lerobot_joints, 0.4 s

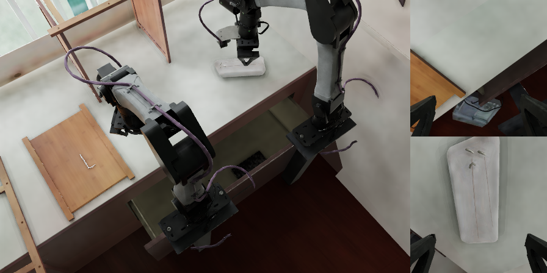R joints 9 108 78 -61 1 -47, 335 -193 89, -1 -2 -100, 83 -56 0, 90. L joints 3 89 64 -68 1 43, 253 249 127, -4 -2 -100, -65 -76 4, 84. Camera -205 355 1013, 35 -25 -90, -58 -81 0
{"right_j1.pos": 8.6, "right_j2.pos": 107.9, "right_j3.pos": 77.6, "right_j4.pos": -60.6, "right_j5.pos": 0.9, "right_j6.pos": -47.5, "right_grip.pos": 100, "left_j1.pos": 2.7, "left_j2.pos": 88.8, "left_j3.pos": 64.2, "left_j4.pos": -67.6, "left_j5.pos": 0.9, "left_j6.pos": 43.3, "left_grip.pos": 94}

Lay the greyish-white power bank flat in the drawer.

{"right_j1.pos": 9.3, "right_j2.pos": 110.4, "right_j3.pos": 79.5, "right_j4.pos": -61.7, "right_j5.pos": 0.6, "right_j6.pos": -49.2, "right_grip.pos": 100, "left_j1.pos": 4.6, "left_j2.pos": 89.7, "left_j3.pos": 66.5, "left_j4.pos": -68.9, "left_j5.pos": 0.4, "left_j6.pos": 45.3, "left_grip.pos": 95}
